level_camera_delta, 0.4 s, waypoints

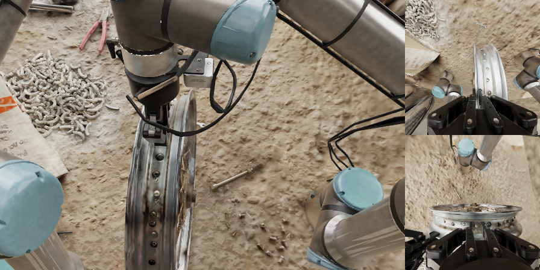R -73 580 291, -1 98 -18, -7 -18 -98, 26. L -104 623 416, -3 83 -56, 100 -1 -6, 9. Camera 1051, 0 90 45, 100 0 0

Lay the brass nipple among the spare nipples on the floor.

R500506498500501500501 L499500501500500501491
